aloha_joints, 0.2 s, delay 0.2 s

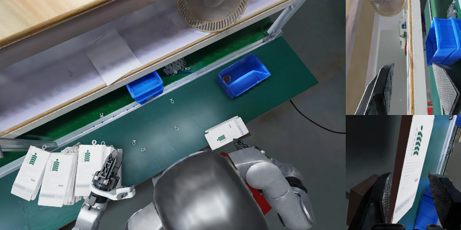R joints 57 -19 -27 3 -98 -46 -48, 11 -245 23, 83 22 -52, 50 14 86, 39. L joints 28 47 37 -23 23 -62 -10, 185 145 235, 64 -77 0, 0 1 -100, 41. Camera 112 7 717, 19 -11 -97, -50 -87 0
[0.488, 0.813, 0.647, -0.399, 0.410, -1.085, -0.179, 0.50, 0.997, -0.325, -0.465, 0.061, -1.704, -0.807, -0.830, 0.47]

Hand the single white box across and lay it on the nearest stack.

[0.488, 0.813, 0.647, -0.399, 0.410, -1.085, -0.179, 0.49, 0.883, -0.374, -0.330, 0.336, -1.821, -0.672, -1.111, 0.49]
